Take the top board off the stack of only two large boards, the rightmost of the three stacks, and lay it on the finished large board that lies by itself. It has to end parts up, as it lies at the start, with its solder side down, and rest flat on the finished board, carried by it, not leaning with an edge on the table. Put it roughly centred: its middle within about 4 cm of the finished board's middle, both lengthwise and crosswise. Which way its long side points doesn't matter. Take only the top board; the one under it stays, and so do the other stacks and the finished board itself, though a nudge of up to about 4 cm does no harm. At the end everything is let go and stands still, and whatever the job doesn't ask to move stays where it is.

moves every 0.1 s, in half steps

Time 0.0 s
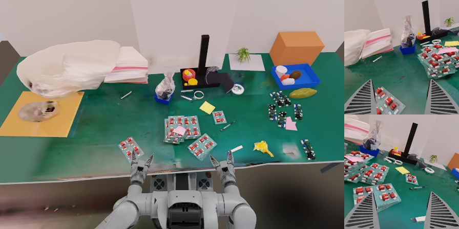C555 R570801381498538592595472514119e549762220 L445798382501537593596527488119e390736242

R491512520497494503487
R484526541491486506487
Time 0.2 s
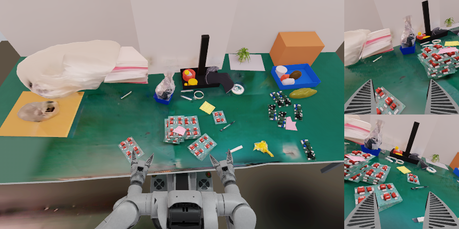C555 R569803383495540591595473517108e550767223 L445798382501537593596527488119e390736242

R474540568487474510472
R468548585486468514480
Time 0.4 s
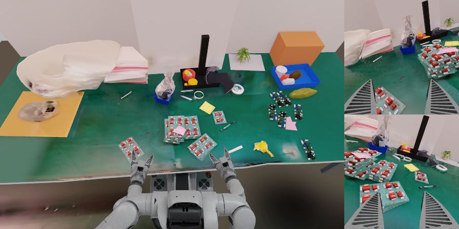C555 R566809389484545588594479528087e557780233 L445798382501537593596527488119e390736242

R468550590484464515473
R473552586483462514484
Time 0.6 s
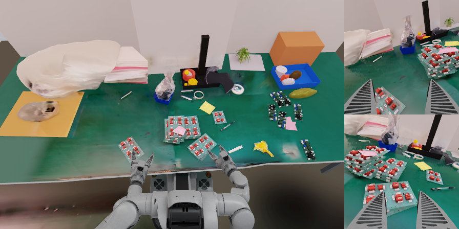C555 R562816396470550581590487542069e566792248 L445798382501537593596527488119e390736242

R480548573484464513480
R485546562486466511490
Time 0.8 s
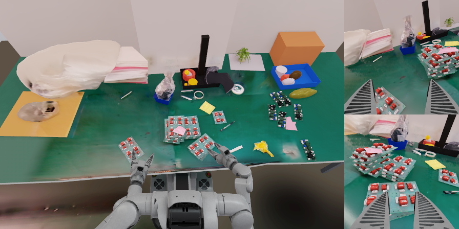C555 R559821402457553573584495553056e575798262 L445798382501537593596527488119e390736242

R494534545489474508490
R500520534493482504500
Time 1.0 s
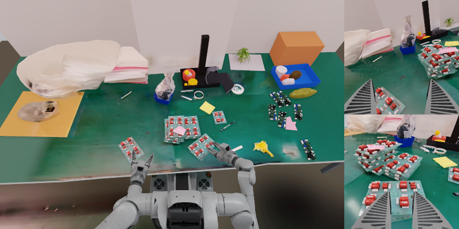C555 R558825406450554567580499560050e580799270 L445798382501537593596527488119e390736242

R501506518497492503500
R500498508
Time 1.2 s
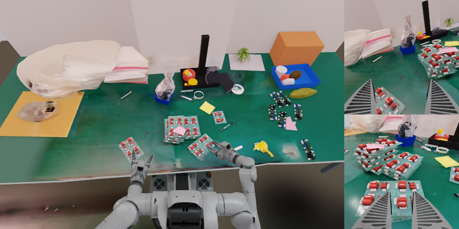C555 R559826407448555566579500562049e582799273 L445798382501537593596527488119e390736242

R497496503
R497498503
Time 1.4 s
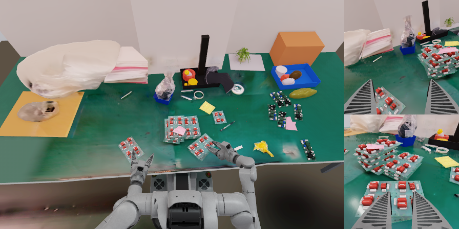C555 R559826407448555566579500562049e582799273 L445798382501537593596527488119e390736242

R496498501
hold
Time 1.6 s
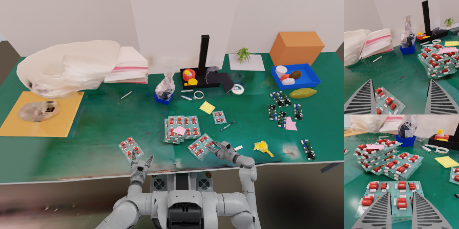C555 R559826408448554566579500562049e582799274 L445798382501537593596527488119e390736242

hold
R494508506500498500494
R489518511500498500494
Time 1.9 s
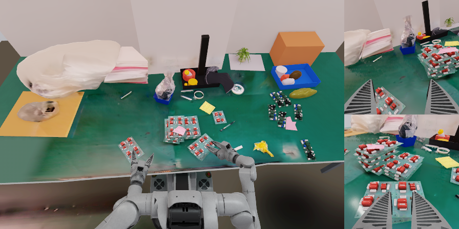C555 R558826408447554565578501563044e582800274 L445798382501537593596527488119e390736242

R489530514500500500491
R493534516501502499494
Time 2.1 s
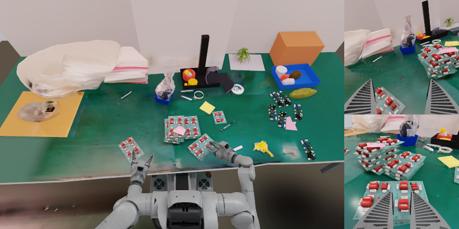C555 R556829409447554565578501563038e582800274 L445798382501537593596527488119e390736242

R497532511500502497495
R499528507
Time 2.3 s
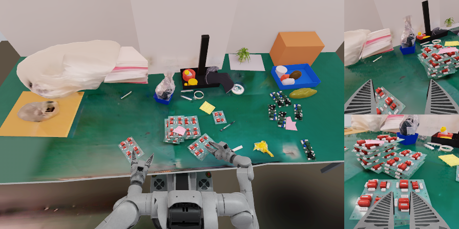C555 R555832410447554565578500563035e581800274 L445798382501537593596527488119e390736242

R501522507
R503516506
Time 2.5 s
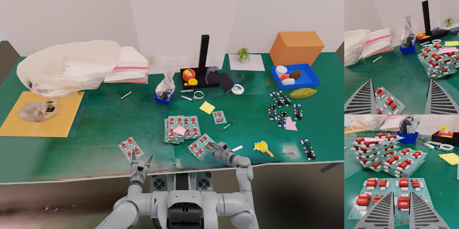C555 R555834410447554565578500563035e580800274 L445798382501537593596527488119e390736242

R504508504500502500494
R503504503500500500494
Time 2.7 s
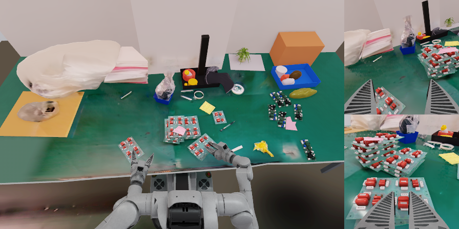C555 R555834411447554565578501563030e580800274 L445798382501537593596527488119e390736242

R503504503500500500488
R503502500500500500488
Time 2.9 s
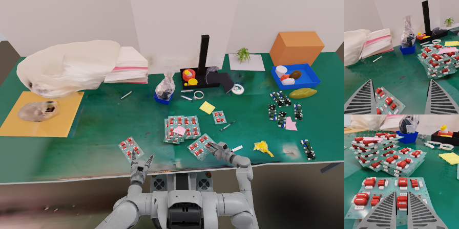C555 R555835411447554565578500563023e580800275 L445798382501537593596527488119e390736242

R501502499500502500488
R501502499500502500488
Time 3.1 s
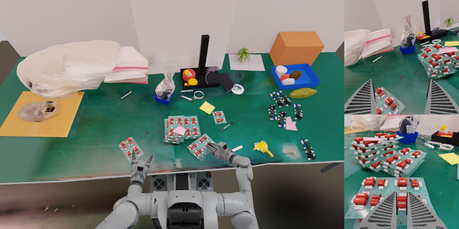C555 R555834411447554565578501563021e580800274 L445798382501537593596527488119e390736242

R503502500499500499494
R503504500499500499494
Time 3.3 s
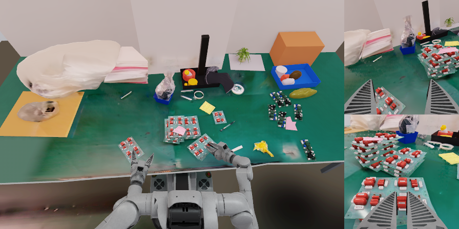C555 R555835411447554565578500563021e580800274 L445798382501537593596527488119e390736242

R503502500500500500494
R500500500500500500504
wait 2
R501496499
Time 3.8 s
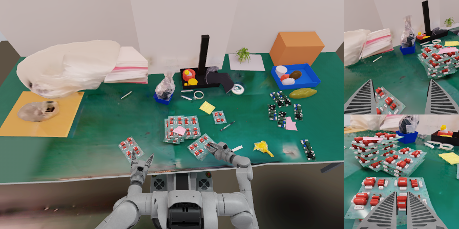C555 R556835411447554565578500563021e580800274 L445798382501537593596527488119e390736242

R503492497
R507490493
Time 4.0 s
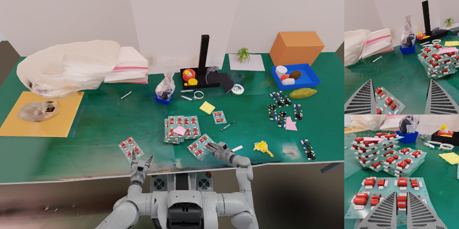C555 R556834410447554565578500563021e580800274 L445798382501537593596527488119e390736242

R511490489
R513492485
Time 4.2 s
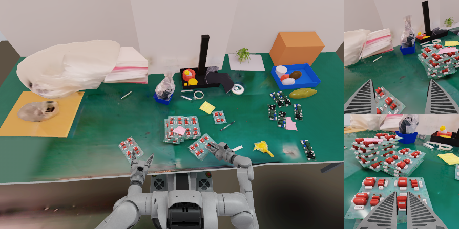C555 R557833410448555565578500563021e581800274 L445798382501537593596527488119e390736242

R510490485
R507472487
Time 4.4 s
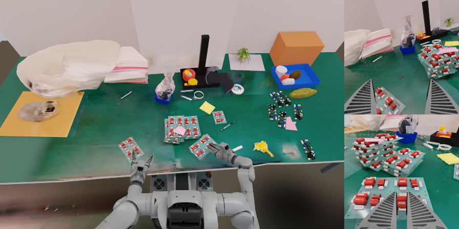C555 R558832408448555565578500562021e581800273 L445798382501537593596527488119e390736242

R504452490
R500436497
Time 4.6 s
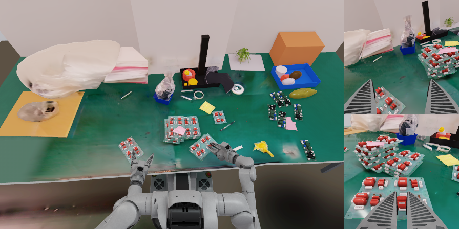C555 R558827407448555565578501562021e583799274 L445798382501537593596527488119e390736242

R497426503
R497448506
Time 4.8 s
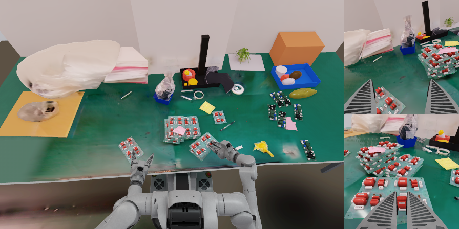C555 R558821408448555565578501562021e584799276 L445798382501537593596527488119e390736242

R499478504
R499494501e511496497
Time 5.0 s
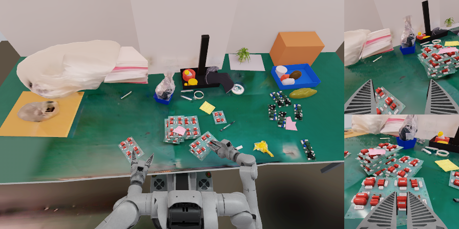C555 R558820408447555565578500563021e585799276 L445798382501537593596527488119e390736242

R500494500e510496496
R504498501
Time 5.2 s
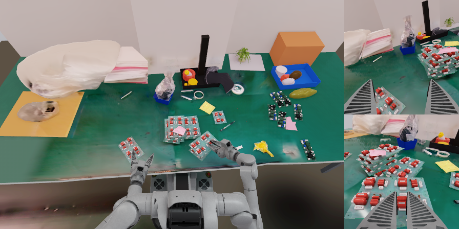C555 R557819408447555565578500563021e586799276 L445798382501537593596527488119e390736242

hold
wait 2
R482480493501498501500 L475488500500494500500
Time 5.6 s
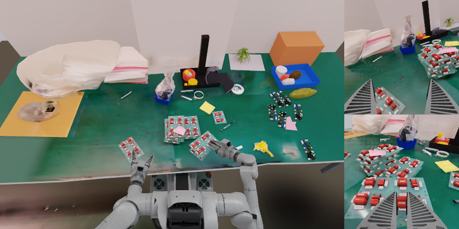C555 R557819408447554565578500563021e586799276 L444797382501536593596527489119e391736241

R462460484504496504500 L450478501500490500500
R427446477507492504500 L431470498500486500500
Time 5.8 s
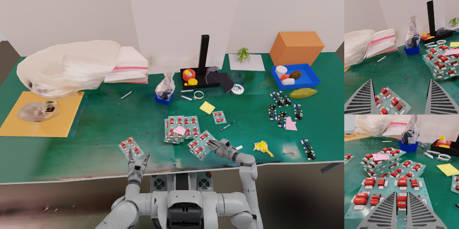C555 R553814406446553565577500564021e585799276 L438794383497536593596527493119e393734238

R404444471506490506500 L419468495499484499500e554494430
R384452474506488506500 L414468495499482499500e563506427
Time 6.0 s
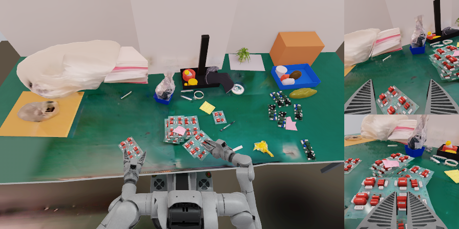C555 R543809403442551564574500567021e583800275 L430792382492537593596527497119e397732232

R380458478506488506500 L408462498500478500500
R377464484504488504500 L428468501500484500500
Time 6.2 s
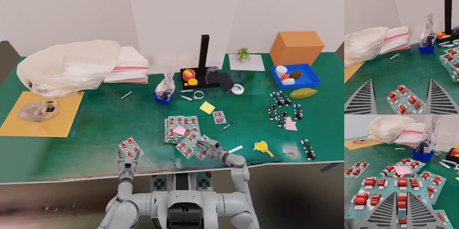C555 R530806401438549562571501570021e581800276 L422788382486537592596527504119e402733227

R377470489503488503500 L448474501500488500500e538522471
R377476495504488501500 L473486498e534528478
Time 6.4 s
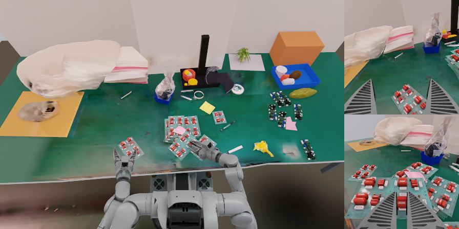C555 R517804399435548559568502573021e578801279 L417786382483537591596527507119e405735225

R378478499504488501500 L490492501
R378482502504488501500
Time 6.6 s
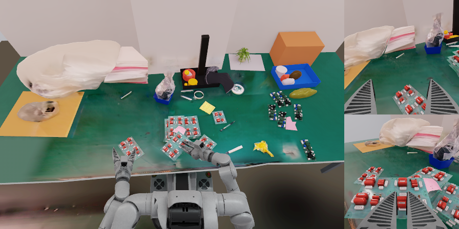C555 R505803398432547556564502577021e576802283 L417786382482537591596526508119e406737224

R378484505504488501500
R378488510503490500500 Le517514492
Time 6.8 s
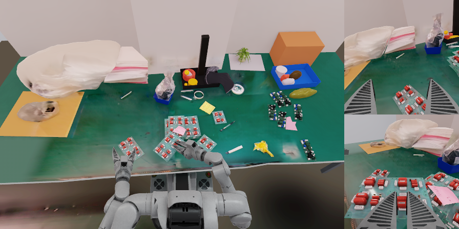C555 R492802397429547553561501579021e572803287 L417786382482537591596527508119e407737224

R377490515503490500500 Le520518489
R375490519503488500500
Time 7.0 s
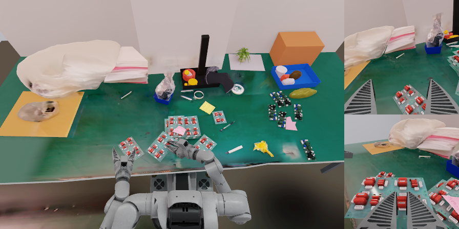C555 R479802398427547550557501582021e567803293 L417786382482537591596527508119e408739223

R375492522503488500500
R377494526503488500500
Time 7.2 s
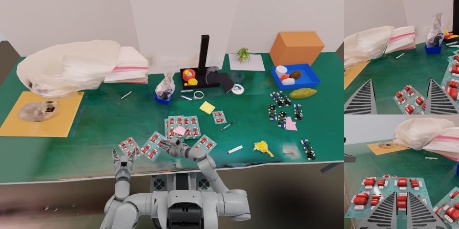C555 R467803399425547547554501584021e561802299 L417786382482537591596527508119e408739223

R375498527503488500500
R374502532503488500500 Le517514492
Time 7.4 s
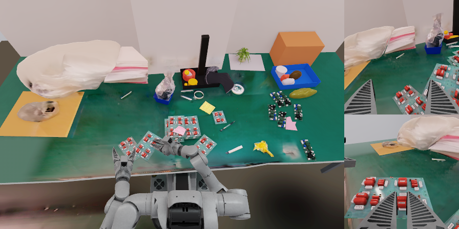C555 R455805402424547544550502586021e555801304 L417786382482537591596527508119e409739223

R372506533501488499500 Le518514490
R374516534501488499500
